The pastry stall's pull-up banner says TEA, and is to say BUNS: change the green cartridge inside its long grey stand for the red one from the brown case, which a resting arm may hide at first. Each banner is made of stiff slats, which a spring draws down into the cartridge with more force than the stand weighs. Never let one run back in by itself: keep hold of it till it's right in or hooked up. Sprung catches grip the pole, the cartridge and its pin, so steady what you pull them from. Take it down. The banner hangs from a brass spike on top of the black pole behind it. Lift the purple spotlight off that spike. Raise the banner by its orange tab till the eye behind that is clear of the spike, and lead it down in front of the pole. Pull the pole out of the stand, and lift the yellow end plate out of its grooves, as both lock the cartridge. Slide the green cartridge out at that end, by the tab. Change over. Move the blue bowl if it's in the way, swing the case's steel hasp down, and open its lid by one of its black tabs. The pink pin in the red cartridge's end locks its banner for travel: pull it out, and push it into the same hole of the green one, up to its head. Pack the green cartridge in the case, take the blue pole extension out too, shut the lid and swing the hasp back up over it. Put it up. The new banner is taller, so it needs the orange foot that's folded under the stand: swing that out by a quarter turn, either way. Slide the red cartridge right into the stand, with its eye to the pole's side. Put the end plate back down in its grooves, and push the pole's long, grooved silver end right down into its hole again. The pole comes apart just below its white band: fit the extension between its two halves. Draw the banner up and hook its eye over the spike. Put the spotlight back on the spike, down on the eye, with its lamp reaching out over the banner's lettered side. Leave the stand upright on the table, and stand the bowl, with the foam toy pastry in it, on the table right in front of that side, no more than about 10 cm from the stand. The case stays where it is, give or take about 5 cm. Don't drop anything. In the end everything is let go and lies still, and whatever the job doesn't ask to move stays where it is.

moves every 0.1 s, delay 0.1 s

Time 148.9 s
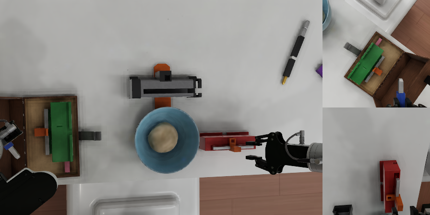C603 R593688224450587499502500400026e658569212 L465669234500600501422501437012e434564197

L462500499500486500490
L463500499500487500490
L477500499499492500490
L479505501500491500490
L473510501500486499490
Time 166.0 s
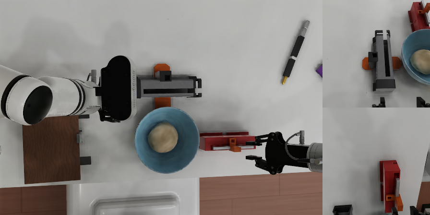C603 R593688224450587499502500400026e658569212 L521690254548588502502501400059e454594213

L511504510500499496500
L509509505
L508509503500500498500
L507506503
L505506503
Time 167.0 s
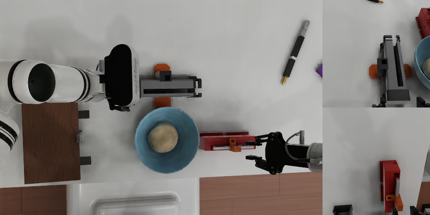C603 R593688224450587499502500400026e658569212 L527697258554584502503501400059e462601214

L503498502
L502498502
L502499502
L502499502
L502499501
hold
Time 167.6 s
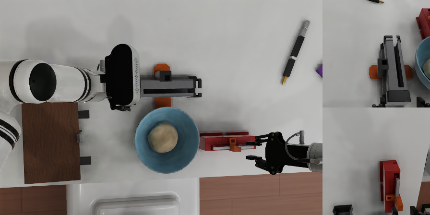C603 R593688224450587499502500400026e658569212 L527697258554584502503501400059e463601214

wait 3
R496508499 L505506500
R492513499 L508511500
R491514497 L508511499
R494510498 L505508500
R496508499 L504507500
R496508499 L504506500
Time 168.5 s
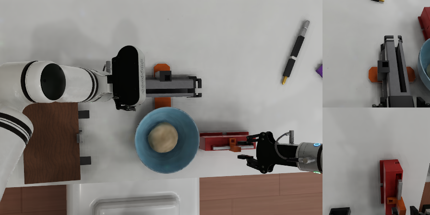C603 R590693224450587499502500400026e656574214 L531701258554584502503501400059e467604215

R496508499 L504506500
R498504499 L502504501
R498504499 L502504500
R498506499 L502505500
R497507499 L503506500
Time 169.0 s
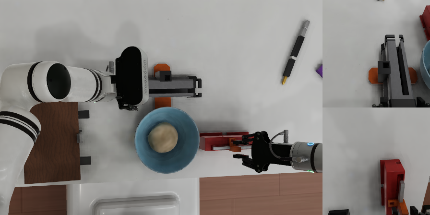C603 R588695224450587499502500400026e655576215 L532703258554584502503501400059e469605215

R498505499 L502504500
R499502499499501499475 L501502500499501500460
R500501499499501499475 L500500500499501500460
R499500500500499500486 L500500500500500500460
R499500500500500501490 L500500500500500500460
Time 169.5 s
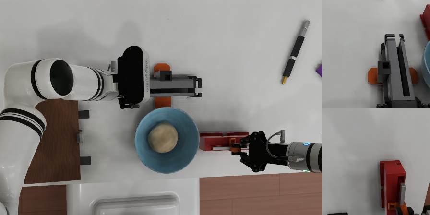C603 R588697223451587499501499400011e653578216 L533704259554584501502500400044e472605216

R499500500500500500490 L498501499500500501460
R500500499500500500490 L498501500500500501460
hold
hold
hold
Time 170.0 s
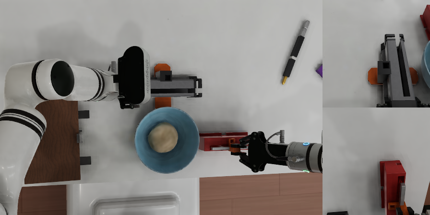C603 R588697223450587499501500400011e654577216 L533704259554584502502500400044e472605216

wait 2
R501488513
R501476525
R501482537
R501495538
R500500531
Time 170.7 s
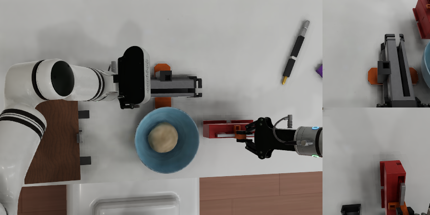C603 R589691234450587499501500400011e653573218 L533704259554584501502500400044e472605216

R497499530
R498500532500499500490
R498499532
R496500525
R496501520
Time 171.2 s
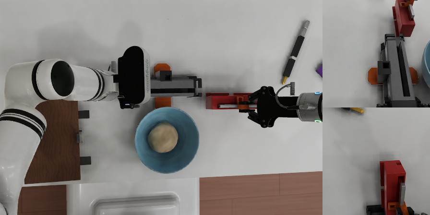C603 R590691250451587499501500400011e648577221 L533704259554584502502500400044e472605216

R495501516
R496500513
R496499510500499501490
R494501506
R492504502
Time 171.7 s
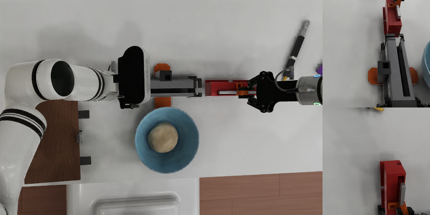C603 R590692257451587499502500400011e644580223 L533704259554584502502500400044e472605216

R491504500
R492504501
R492504502
R494502501
R497501500
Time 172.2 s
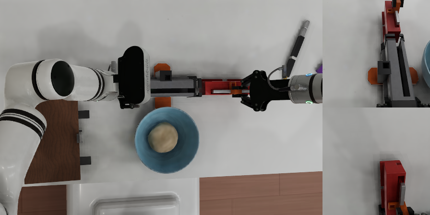C603 R587694257450587499502500400011e641583224 L533704259554584502502500400044e472605216

hold
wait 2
R495500501
R491500501500499499490
R488500501
R487500500
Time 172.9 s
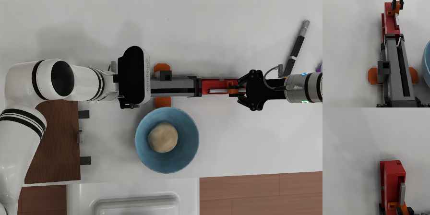C603 R584694257451587499502500400011e639583225 L533704259554584502502500400044e472605216

R482500499
R476499499
R468499498
R464500498
R473500498
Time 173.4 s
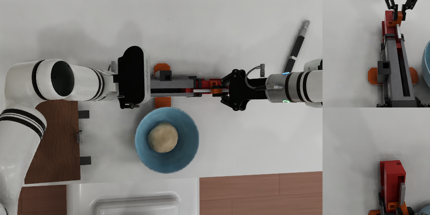C603 R573694257451587499502499400011e634582228 L533704259554584502502500400044e472605216

R474500498
R470500499
R473499498
R478500498
R480500499
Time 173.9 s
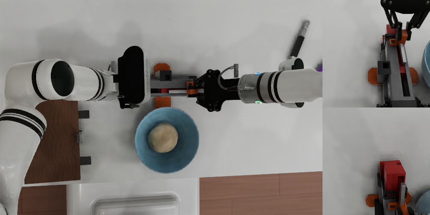C603 R560694257451587498503500400011e625582231 L533704259554584502502500400044e472605216

R478500499
R483500499
R489500500
R491500500
R491500500
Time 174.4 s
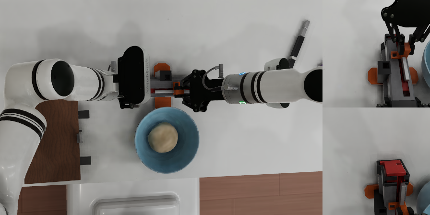C603 R552694257451587498503500400011e619583233 L533704259554584502502500400044e472605216

R491500500
R492500500
R492500500
R492500500
R494500500
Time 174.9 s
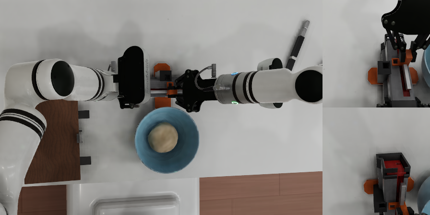C603 R548694257451587498503500400011e616583233 L533704259554584502502500400044e472605216

R497500500
hold
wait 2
R499500500500501500516
R499500500500501500516
R499500500500500500513
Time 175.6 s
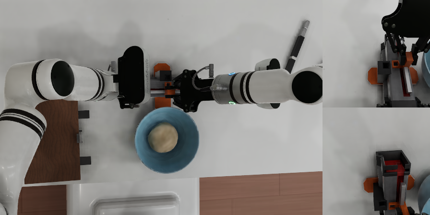C603 R547694257451587499502500400018e615583233 L533704259554584502502500400044e472605216

hold
hold
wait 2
R508487500
R516473501
R528475506501498499508
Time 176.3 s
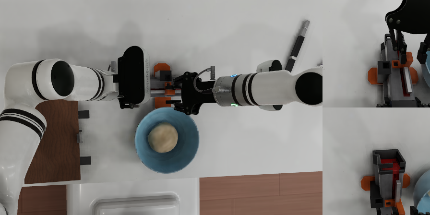C603 R548691255451587497503499400026e617580234 L533704259554584502502500400044e472605216

R534483506501496498508
R531489502499497498505
R532492501499497498500
R535493500500496498500
R539494500499496497500
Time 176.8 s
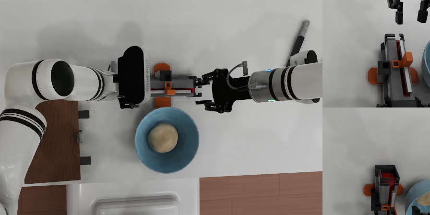C603 R563684256454588494511499401033e627572233 L533704259554584502502500400044e472605216

R525496500499497498500
R525496501500497499500
R531495499500496498500
R540495501499496497500
R526496501499497498500
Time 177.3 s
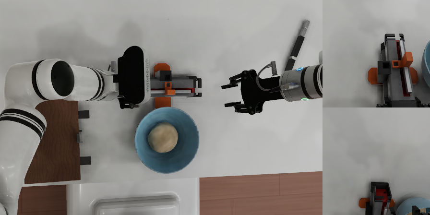C603 R579681254457590489520497402033e634569231 L533704259554584502502500400044e472605216

R525496501500498498500
R531495499500496498500
R540495500499496497500
R526497500499498498500
R525498500500498497500
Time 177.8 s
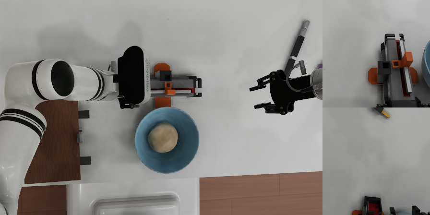C603 R593679254462591485527496404033e639567228 L533704259554584502502500400044e472605216

R531497498501495496500
R540497499502495494500
R527498499501498496500
R526501498502498494500e509496495
R533503497503496492500
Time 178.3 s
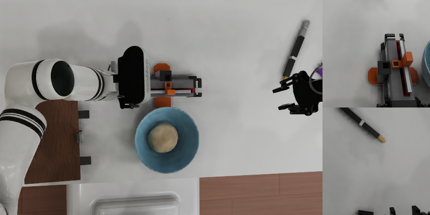C603 R607677253470594484534495406033e642564227 L533704259554584502502500400044e472605216

R539502498504495491500
R539506498507495487500
R537509498509496484500
R530509499510495485500
R527510500511495485500
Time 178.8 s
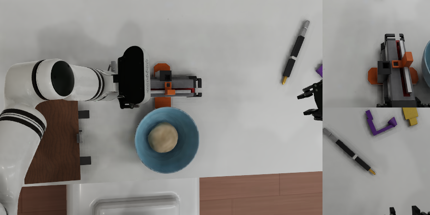C603 R625681250493599492539496408033e643557226 L533704259554584502502500400044e472605216

R525511499511494485500
R522511499510493485500
R518510500508493486500
R508507499505492491500
R510509498505491490500e498515503
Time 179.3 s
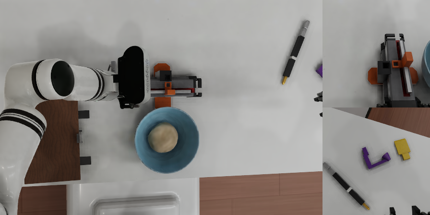C603 R639686249520598509541500409033e626553233 L533704259554584502502500400044e472605216

R520512496507493486500e517528499
R526513494509495484500
R525514493509495484500
R523515493509495485500
R523515492509496485500
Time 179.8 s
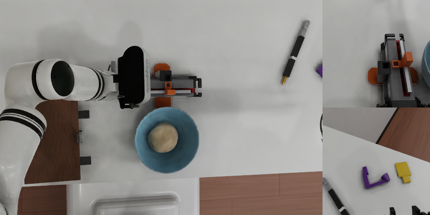C603 R649691249543586527550502413033e625569233 L533704259554584502502500400044e472605216

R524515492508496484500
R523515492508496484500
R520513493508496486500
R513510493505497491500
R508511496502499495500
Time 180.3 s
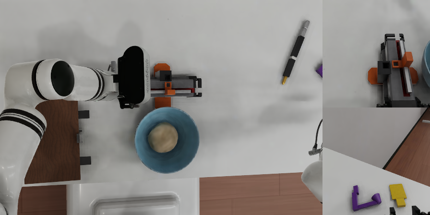C603 R661697246562567542556500417033e619592229 L533704259554584502502500400044e472605216

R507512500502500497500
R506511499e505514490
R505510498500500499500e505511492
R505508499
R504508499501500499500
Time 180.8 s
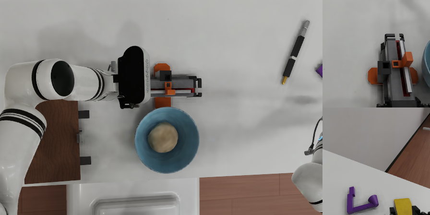C603 R664702247564563544556500417033e619600224 L533704259554584502502500400044e472605216

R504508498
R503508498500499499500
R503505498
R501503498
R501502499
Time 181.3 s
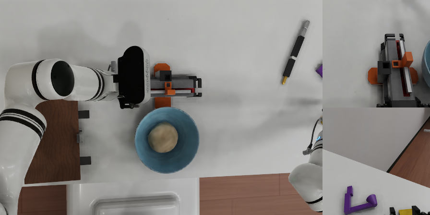C603 R666704247565561545557500418033e619603222 L533704259554584502502500400044e472605216

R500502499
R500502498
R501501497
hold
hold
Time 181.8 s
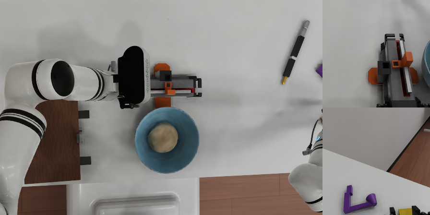C603 R666705246565561545557500418033e619603222 L533704259554584502502500400044e472605216

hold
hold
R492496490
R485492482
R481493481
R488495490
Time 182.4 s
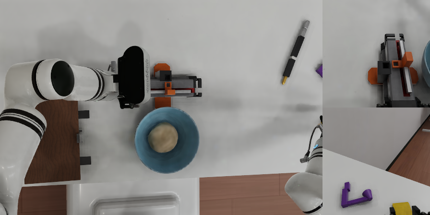C603 R663703241565561545557500418033e618604222 L533704259554584502502500400044e472605216

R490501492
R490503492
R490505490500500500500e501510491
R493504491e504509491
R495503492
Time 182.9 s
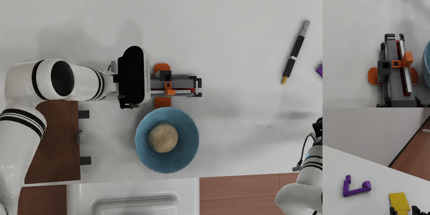C603 R658703237565561545557500418033e617606220 L533704259554584502502500400044e472605216

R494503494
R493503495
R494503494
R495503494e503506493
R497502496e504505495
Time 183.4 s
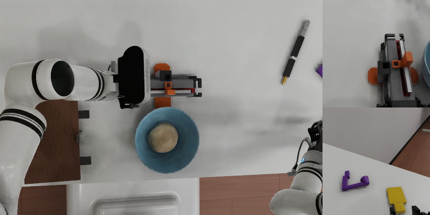C603 R656705234565561545557500418033e616608218 L533704259554584502502500400044e472605216

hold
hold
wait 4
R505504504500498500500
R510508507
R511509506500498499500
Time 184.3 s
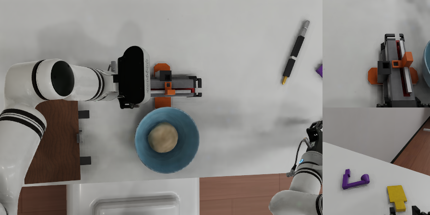C603 R656706235565561546558500419033e618609216 L533704259554584502502500400044e472605216

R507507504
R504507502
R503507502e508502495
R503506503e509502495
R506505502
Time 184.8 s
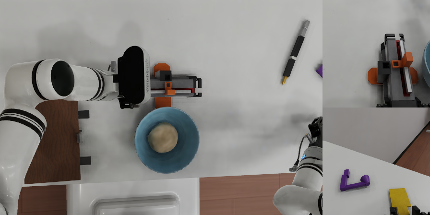C603 R660709237564560548560500420033e620611214 L533704259554584502502500400044e472605216

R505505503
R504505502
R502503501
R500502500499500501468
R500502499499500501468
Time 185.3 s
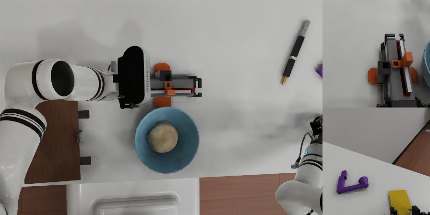C603 R662711238565560547559500419033e622612213 L533704259554584502502500400044e472605216

R500500501500499500481
R498500501500499500482
R499501500500500500482
R499501500500500500482
hold
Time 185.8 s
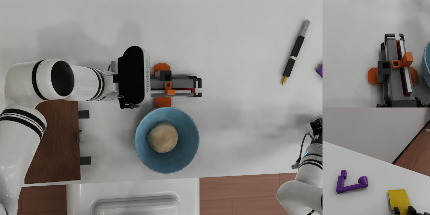C603 R662711238564560547559500419019e622610214 L533704259554584502502500400044e472605216

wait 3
R497481501499500502490
R494463502499501503490
R485458515499503507490
R473466520496505513490
R469473522496505515490
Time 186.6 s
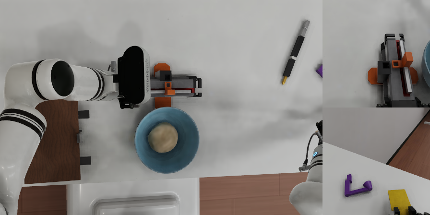C603 R656700239559568542557502418019e626599223 L533704259554584502502500400044e472605216

R472477521496505514490e517452516
R480484514497505511490e515465508
R480483515498506511490
R475482514496505512490
R478484516498504511490
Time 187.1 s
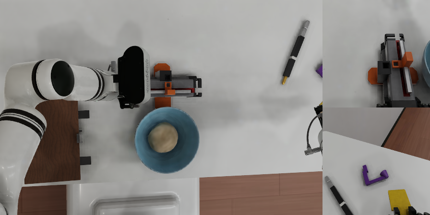C603 R642691246545584531548507413019e632577230 L533704259554584502502500400044e472605216

R479484515498504511490
R474483514496505513490
R477484516498505511490
R477484515498505511490
R472484513496505513490
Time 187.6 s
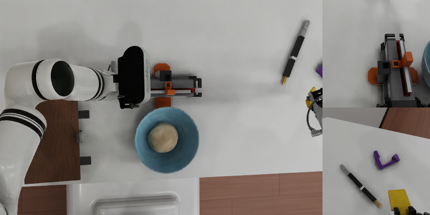C603 R630684252528593523540510409019e636562230 L533704259554584502502500400044e472605216

R477486515498505511490
R476489513498505511490e507491495
R469490510496506513490
R476492508497506511490
R476494506497506510490
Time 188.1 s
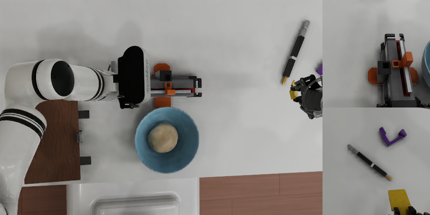C603 R616679257509599515532511406019e638556228 L533704259554584502502500400044e472605216

R469495505495506513490
R474496505497505511490
R475498503497506510490
R469500501495505512490
R472500501496505511490
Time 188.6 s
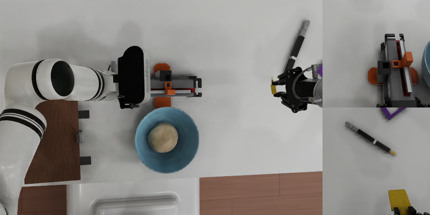C603 R602677259490599508522511403019e641558227 L533704259554584502502500400044e472605216

R473502499495505511490
R467502499495505513490
R472502499496505510490
R473502498495504510490
R466501499495505513490
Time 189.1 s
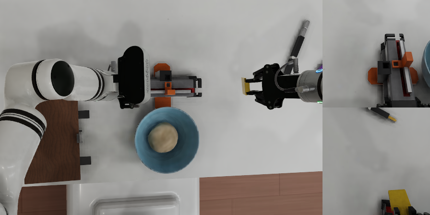C603 R587677260470595503513507401019e642566227 L533704259554584502502500400044e472605216

R471502498495505511490
R475502498496504509490
R476501500496504509490
R478501499496503509490
R482501499497503507490
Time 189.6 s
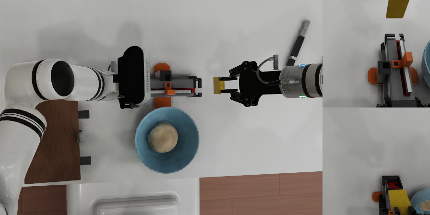C603 R572678260453588500506503400019e641575226 L533704259554584502502500400044e472605216

R488501498498502504490
R493504499
R496506501499501502490
R497507500
R497507499
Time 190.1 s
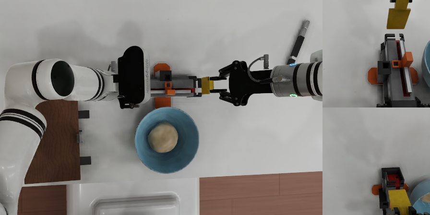C603 R568680260448585499503501400019e640580226 L533704259554584502502500400044e472605216

R497507499
R497507500500500501490
R498506500
R498502500
hold
